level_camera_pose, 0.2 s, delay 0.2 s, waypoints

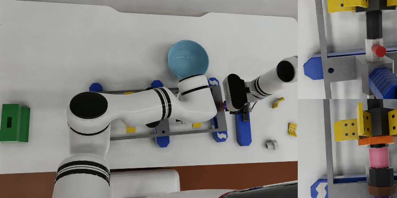R 416 813 187, 0 100 -5, -11 5 99, 22. L 227 785 164, 18 98 11, -3 -11 99, 20. Camera 892, 16 96 23, 99 -17 0
R604703297500600495489505599022 L557696291518598511497489599020

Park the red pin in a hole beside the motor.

R604703297500600494489506599000 L557696291518598510497490599000
